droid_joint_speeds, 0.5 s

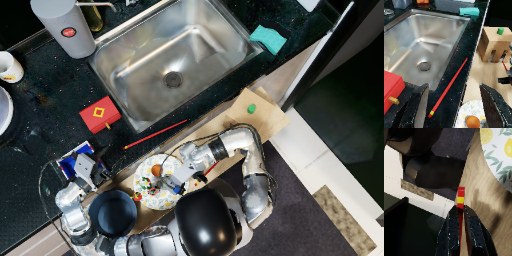R joints -77 -28 77 -21 19 67 76, 157 -36 -33, -35 -5 -93, 81 47 -33, 6. L joints -21 70 32 -15 -52 63 -65, 273 183 180, 55 -79 -26, -82 -57 3, 54. Camera 4 45 1070, 29 -10 -95, -33 -95 0

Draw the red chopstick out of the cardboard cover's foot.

[-0.31, -0.06, -0.30, 0.07, 0.34, 0.29, 0.07, 1.00, 0.00, 0.00, 0.00, 0.00, 0.00, 0.00, 0.00, 0.31]
